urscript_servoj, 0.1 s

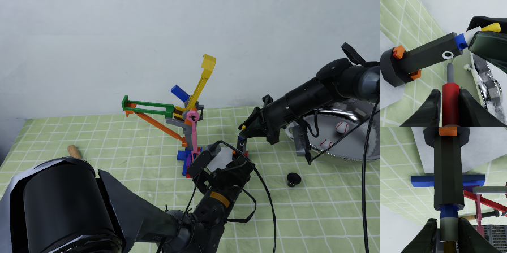R joints 6 117 -84 54 61 75, 417 -98 119, 11 72 -68, -99 14 0, 13. L joints -59 123 -53 -34 -59 -51, 350 -78 89, 85 -49 -20, -7 -48 87, 13. Camera 13 14 547, 71 4 -70, 0 -100 -7
servoj([0.1030, 2.0446, -1.4589, 0.9447, 1.0621, 1.3177]) # right
rq_move(221) # right
servoj([-1.0260, 2.1473, -0.9263, -0.5886, -1.0308, -0.8914]) # left
rq_move(222) # left

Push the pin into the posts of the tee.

rq_move(255) # right
servoj([-1.0191, 2.1572, -0.9355, -0.5985, -1.0416, -0.8847]) # left
rq_move(255) # left
